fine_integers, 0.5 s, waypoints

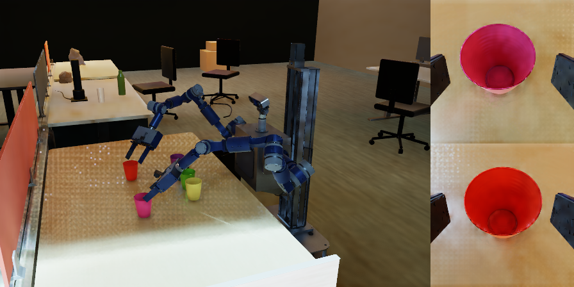R 690 -158 104, 60 39 -70, 54 -84 0, 86. L 683 247 106, 64 -33 -69, -46 -89 0, 86. Base. Camera 912 1705 854, -31 -89 -34, -94 33 0
68997,-15801,10407,-25995,-7704,-10929,8600,68318,24686,10634,26565,-6467,11306,8600,0,0,0

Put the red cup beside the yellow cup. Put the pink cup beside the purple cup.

70951,-14581,6655,-25998,-7685,-10924,8600,70492,23586,6752,26570,-6455,11296,8600,-19,2,6
